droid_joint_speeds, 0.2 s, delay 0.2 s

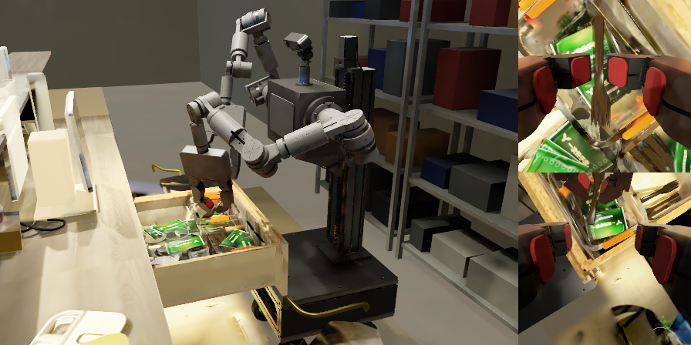R joints 69 82 -37 -123 -34 -28 -166, 388 -129 8, 22 36 -90, 85 -53 0, 106. L joints -153 -111 146 -63 -61 103 59, 429 -7 -92, -22 -24 -95, -72 69 -1, 3. Torso joints 371. Base. Camera 825 1628 676, -31 -89 -34, -94 33 0

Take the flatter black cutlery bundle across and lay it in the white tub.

[0.00, 0.00, 0.00, 0.00, 0.00, 0.00, 0.00, 0.00, -0.18, 0.02, -0.11, -0.21, -0.06, 0.16, -0.62, 1.00, 0.000, 0.000, 0.000, 0.00]
